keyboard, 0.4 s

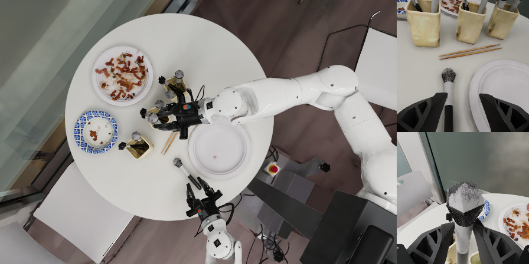R -138 829 83, -90 41 -14, -8 15 99, 18. L -18 992 -135, -39 62 68, 79 -15 60, 35. Camera 1112, 0 100 6, 100 0 0

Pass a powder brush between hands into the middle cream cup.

R> a23 r16 w5 i11 e6 j3 x18 L> d4 f18 s15 k12 q3 l1 x1
